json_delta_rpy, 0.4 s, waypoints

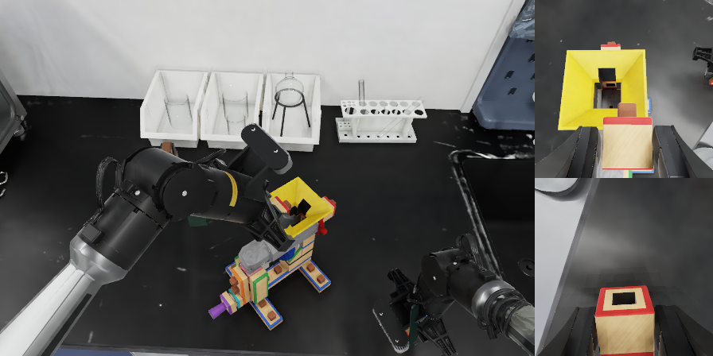R 267 -227 41, 0 -1 -100, 89 45 -1, 31. L 329 32 309, 42 -49 -76, -77 -64 -2, 31. Camera -1 24 766, 65 3 -76, 5 -100 0

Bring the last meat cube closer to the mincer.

{"right": {"position": {"x": -2.5, "y": -1.9, "z": -11.1}, "rotation": {"roll": -0.5, "pitch": 2.4, "yaw": 0.0}, "grip": 0.00}, "left": {"position": {"x": 45.3, "y": -33.8, "z": -10.6}, "rotation": {"roll": -1.9, "pitch": 0.3, "yaw": -0.5}, "grip": 0.00}}
